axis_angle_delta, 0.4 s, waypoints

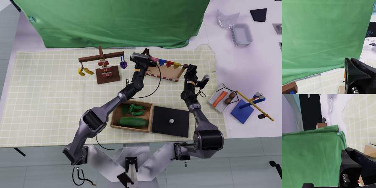R 449 -352 186, 90 -26 -34, -33 9 -94, 17. L 513 -93 260, 95 -30 -9, -30 -95 1, 6. Camera 22 1 1045, 30 -7 -95, -4 -100 6

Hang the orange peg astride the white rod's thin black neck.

right position: 0.0 0.0 0.0; gripper: 1.1
left position: 0.0 0.0 -1.1; rotation: 0.43 0.26 0.86 0.1; gripper: 0.0
